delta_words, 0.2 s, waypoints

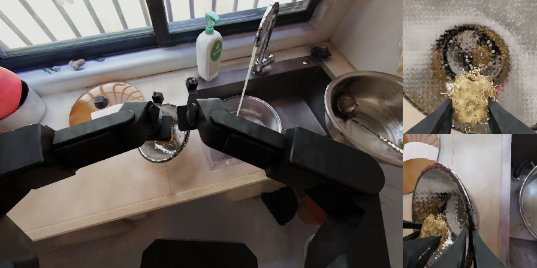R -58 483 308, -38 84 39, 92 28 27, 7. L -136 516 269, 11 98 14, 99 -10 -10, 39. Camera 811, -2 88 47, 100 2 0

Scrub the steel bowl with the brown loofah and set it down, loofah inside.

R up 1 tipaway 0 close 6 L down 12 cw 1 close 19
